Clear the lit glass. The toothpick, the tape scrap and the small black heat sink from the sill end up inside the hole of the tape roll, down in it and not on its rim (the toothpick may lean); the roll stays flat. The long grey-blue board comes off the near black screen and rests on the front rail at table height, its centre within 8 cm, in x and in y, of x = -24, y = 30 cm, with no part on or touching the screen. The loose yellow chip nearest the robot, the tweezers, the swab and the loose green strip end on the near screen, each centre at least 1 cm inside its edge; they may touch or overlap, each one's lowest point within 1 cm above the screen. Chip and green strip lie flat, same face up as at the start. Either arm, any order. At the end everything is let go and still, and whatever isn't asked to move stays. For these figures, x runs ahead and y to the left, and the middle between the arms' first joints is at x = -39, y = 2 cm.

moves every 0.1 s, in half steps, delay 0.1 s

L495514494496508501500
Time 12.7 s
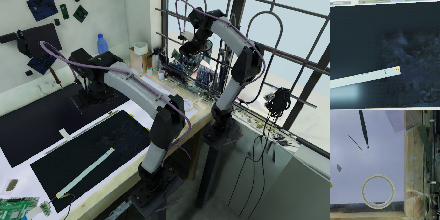C544 R529641492469589533571499570090 L435639400466587535574502567090

L492528491492516500500
L486550485487528500494
L480558483487538502494
L476568484484548504493
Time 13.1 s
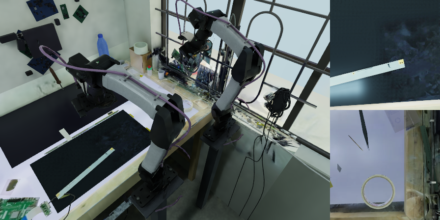C544 R529641492469589533571499570090 L435644397470590532578504562086

L472568487484554505500
L471570487484556505494
L471570487484558505495
L471570485484558505493
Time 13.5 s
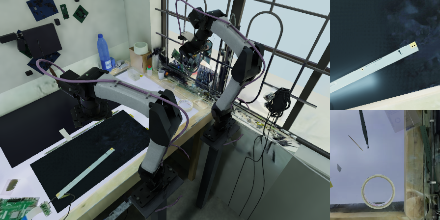C544 R529641492469589533571499570090 L431656393478593528590508543078

L471570485485560508495
L472572483486560506494
L472572483484558505500
L472574483484558505494
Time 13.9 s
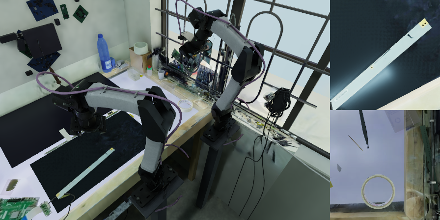C544 R529641492469589533571499570090 L428668389485596524598511518071

L472574481484558505495
L472576475482556505493
L469576472479556506500
L471578472479556506494
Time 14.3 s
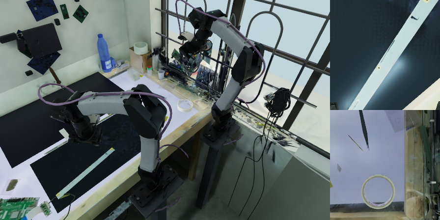C544 R529641492469589533571499570090 L424681386491598518599511490063

L471576470480554504500
L479552479486540504500
L479546479486536504495
L483544480487534502495
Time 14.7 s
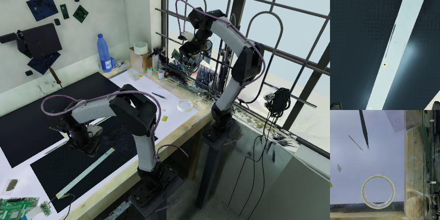C544 R529641492469589533571499570090 L420691383493599511594511467057

L486548479485532500500
L493540481490524499500
L496532484492520500500
L496528484492518498500
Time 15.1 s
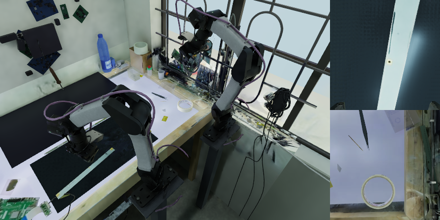C544 R529641492469589533571499570090 L418697381492599507588510453054

L496528484493516496500
L500530485493514496500
L502526486493514496500
L505520489495510496500
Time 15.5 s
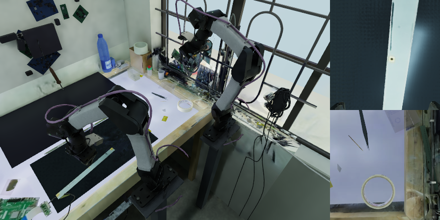C544 R529641492469589533571499570090 L416700380491600505584510447054

L504522489495510494500
L506524487494510494500
L506522487494508494500
L510518488496506493500
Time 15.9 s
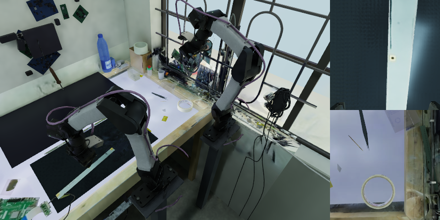C544 R529641492469589533571499570090 L415702379491600503581509442054

L511512491498504493500
L511510493498502493500
L512512493498500493500
L512512493498500493500
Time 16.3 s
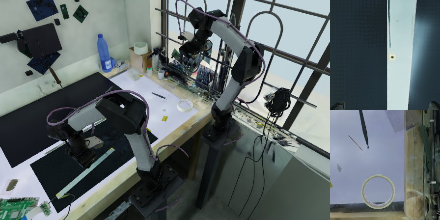C544 R529641492469589533571499570090 L415703379491600502580509441054

L511510493500500494500
L508506494
L505502497
L506500502
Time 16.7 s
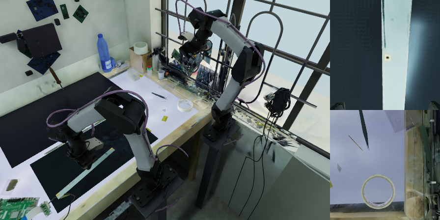C544 R529641492469589533571499570090 L415704378492600502580507441054

L506500502
L506500502
L504500501
hold
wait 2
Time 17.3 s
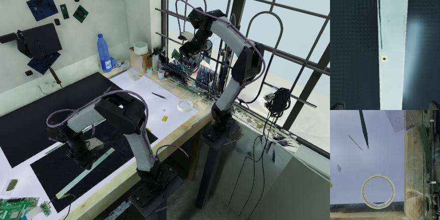C544 R529641492469589533571499570090 L416704378493600502580507441054

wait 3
L500512500499500498500
L500526500497500495500
L500542500498502493500
L498546501497502495500
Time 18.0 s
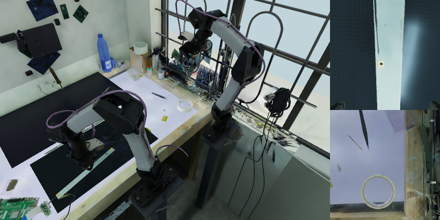C544 R529641492469589533571499570090 L417706378496600501580504441054

L493538502
L489530503500500500500
L486524504
L489522503499500502500
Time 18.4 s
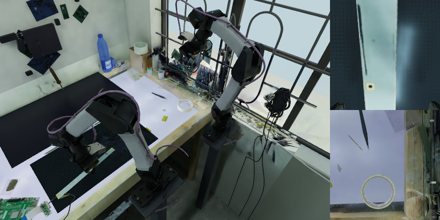C544 R529641492469589533571499570090 L418713377500600500580500440054

L489518503
L491518503499500502500
L493520502
L493518502
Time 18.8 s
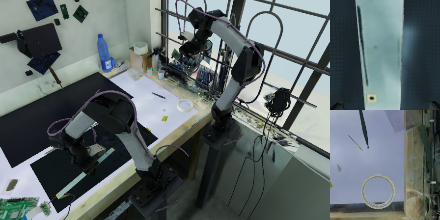C544 R529641492469589533571499570090 L417716378501600500580499440054

L493514502499500502500
L493514502
L493514502
L493512502
L493512502
L493512502
L496512501
L496512501
L496512501
L498512501
L498512501
L498512501
L498512501
L498512501
L498512501
L498508499
L498502501
L498502501498500499494
L498502501498500499494
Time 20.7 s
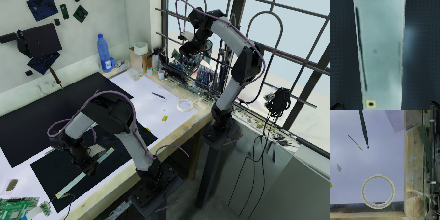C544 R529641492469589533571499570090 L417716378501600500580499440053

L496502501498500499488
L499502498498500499488
L501502496496500499488
L501502496496500499488
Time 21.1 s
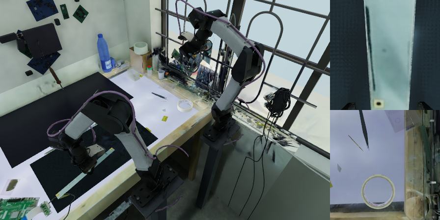C544 R529641492469589533571499570090 L416716378500600501580501440037

L503502497496500499488
L503502497499500498488
L505502497499500498488
L505502497499500498488
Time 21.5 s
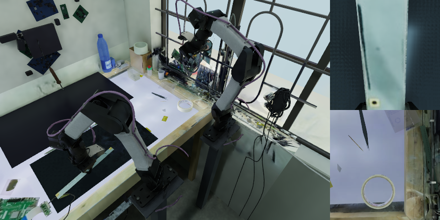C544 R529641492469589533571499570090 L416717378500600500580500440022

L505502497499500498488
L505502497499500498494
L505502497499500498494
L505498497499500498494
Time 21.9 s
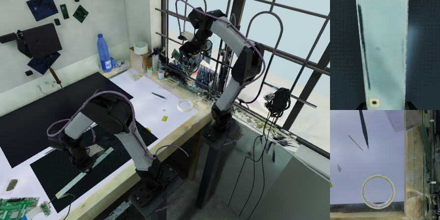C544 R529641492469589533571499570090 L416717378500600500580500440022

L505492497499500498504
L505488497
L505484497
L504482499
L502478499
L500478500
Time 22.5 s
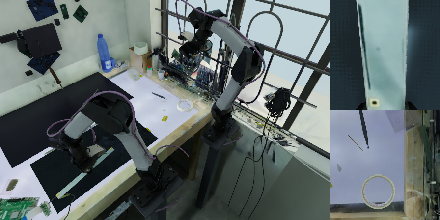C544 R529641492469589533571499570090 L417716378501600499580499440022

L495480503
L492480506
L490480505
L490480505
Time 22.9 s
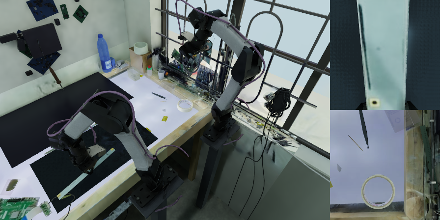C544 R529641492469589533571499570090 L418716377503600498580497440022

L488480507503500505500
L488482507502500507500
L490484505503500505500
L493488502
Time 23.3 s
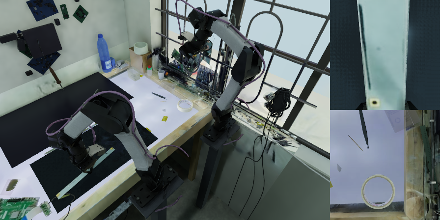C544 R529641492469589533571499570090 L417715377503600498580497440022

L495490503
L495494503
L499498504
hold
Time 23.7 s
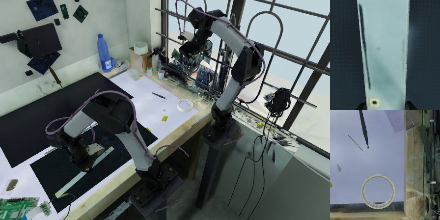C544 R529641492469589533571499570090 L417714377502600499580498440022

hold
L509500511
L521500521
L539502537
L555506546
L568510546
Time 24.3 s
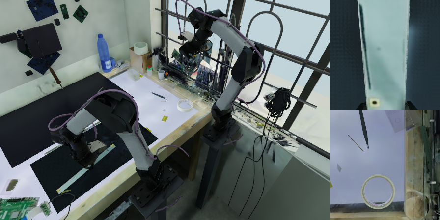C544 R529641492469589533571499570090 L419713382500600499579499439022

L569510542500496500500
L576506519500498500500
L583504502500500500500
L584502480500502500500
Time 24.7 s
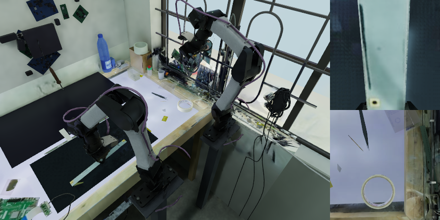C544 R529641492469589533571499570090 L429713388501600499578499437022

L582502464500506500500
L575502460500508500500
L576502458498512499500
L574504456499514498500
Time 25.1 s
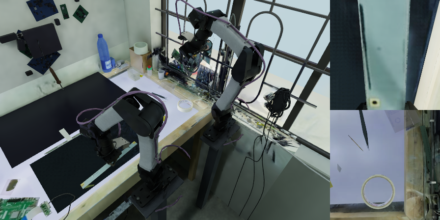C544 R529641492469589533571499570090 L443710383499600500576501435022

L574506456497514495500
L554510468495510494500
L546516472494510492500
L543522476494508492500
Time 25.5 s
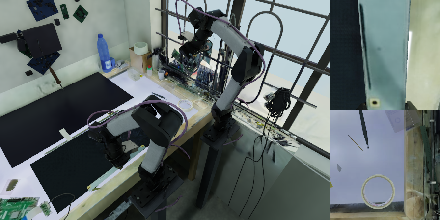C544 R529641492469589533571499570090 L451709379497600502573503431022

L544522472496508493500
L534526477495506494500
L524528484497504495500
L516532488495502494500
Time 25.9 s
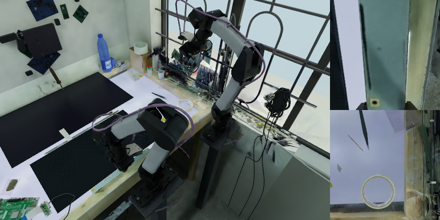C544 R529641492469589533571499570090 L456711376499600501570502429022

L511530493
L508530494
L508532494
L508532494
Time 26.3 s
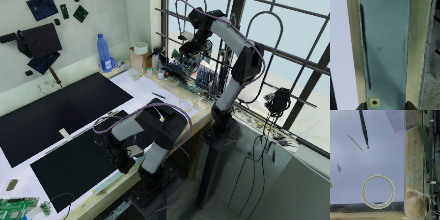C544 R529641492469589533571499570090 L457713375499600500570501429022

L506526494
L506522494
L506518494499502498518
L509518492497502497518
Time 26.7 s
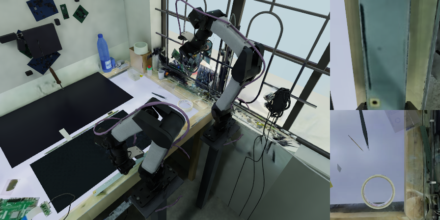C544 R529641492469589533571499570090 L457715376499600501570501429024

L511516493497502497512
L511516491
L511512493
L503506497
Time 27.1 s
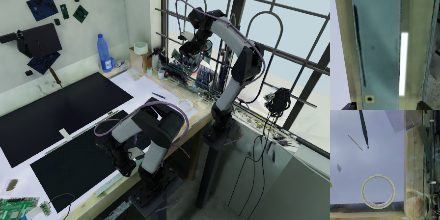C544 R529641492469589533571499570090 L458716375500600500570500429039

hold
hold
hold
hold
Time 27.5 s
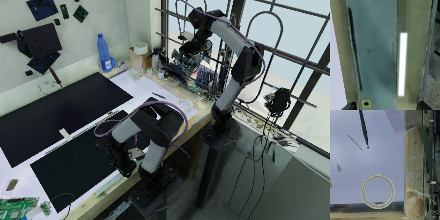C544 R529641492469589533571499570090 L458717375500600500570500428039

hold
R492518491496508499500 L501484498
R486534483492516500500 L499468498
R477558472487528500493 L489442495500494500500
R475568467485538500493 L475422494500490500500
R482548478491536501500 L477432493500490500500
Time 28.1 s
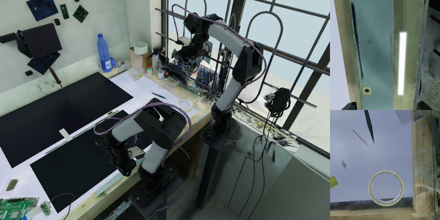C544 R526648488472591529575502566085 L457713375500600500570500429039

R482542482493538504494 L477434487499486496500
R482544484493542504494 L475434480498482493500
R480552477491540501500 L464428481497478495500
R480556477489542501494 L457426483499478496500
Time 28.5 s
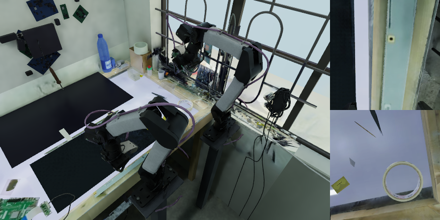C544 R522657483476593526584506555078 L450702374498600500576501435039

R481556480489542501495 L460428479498476493500
R479560479489544501500 L457428476498474493500
R486544490492534500500 L476448484500482494500
R483552486490536499494 L479452485500482494500
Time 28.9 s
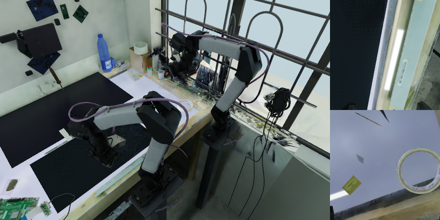C544 R519664479480595524590509542073 L442693371498600500582501443039

R479560481490540499494 L480450483500480494500
R480562475489536496500 L473448485499478496500
R479568473487540496495 L476456489501480498500
R476568476486544498495 L488468490499484496500
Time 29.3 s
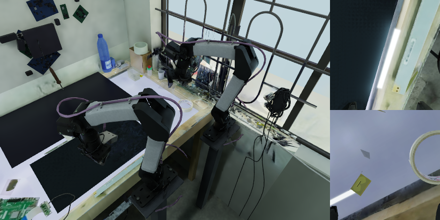C544 R515674474484597519596511526067 L436685369499600500587501450039

R480564477488540498500 L494476492499488496500
R478568475488542498494 L495480494501490498500
R475570472486544498494 L497486495501492498500
R477564472488538498500 L499488496501492498500
